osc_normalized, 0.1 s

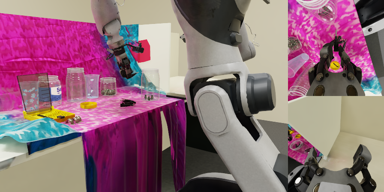R 351 -452 340, 89 37 -28, 37 -93 -3, 121. L 354 73 146, -16 -35 -92, -88 48 -3, 13. Camera -429 1017 274, 58 -79 -19, -81 -59 0

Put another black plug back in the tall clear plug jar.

[0.000, 0.000, 0.000, 0.000, 0.000, 0.000, -1.00, -0.013, -0.048, 0.052, -0.052, 0.030, 0.087, 1.00]
